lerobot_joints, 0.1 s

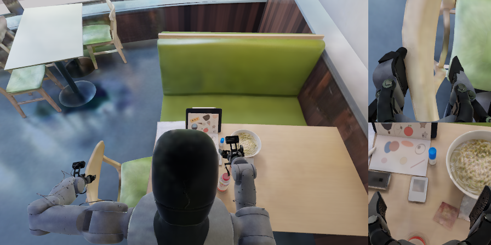R joints -89 -80 94 -126 -77 -4 63, 458 -249 211, 81 11 -58, 14 -99 0, 121. L joints 71 -16 -28 -66 -5 -5 -6, 328 620 -7, 52 10 -85, 24 -97 3, 54. Camera -103 -23 1275, 57 4 -82, 5 -100 -1
{"right_j1.pos": -89.2, "right_j2.pos": -79.7, "right_j3.pos": 93.7, "right_j4.pos": -125.6, "right_j5.pos": -77.2, "right_j6.pos": -3.9, "right_j7.pos": 63.0, "right_grip.pos": 100, "left_j1.pos": 70.6, "left_j2.pos": -16.1, "left_j3.pos": -28.1, "left_j4.pos": -65.9, "left_j5.pos": -5.1, "left_j6.pos": -4.9, "left_j7.pos": -5.5, "left_grip.pos": 45}

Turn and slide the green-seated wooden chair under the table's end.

{"right_j1.pos": -89.2, "right_j2.pos": -79.7, "right_j3.pos": 93.7, "right_j4.pos": -125.6, "right_j5.pos": -77.2, "right_j6.pos": -3.9, "right_j7.pos": 63.0, "right_grip.pos": 100, "left_j1.pos": 69.1, "left_j2.pos": -17.7, "left_j3.pos": -28.4, "left_j4.pos": -66.5, "left_j5.pos": -4.3, "left_j6.pos": -5.2, "left_j7.pos": -6.9, "left_grip.pos": 43}
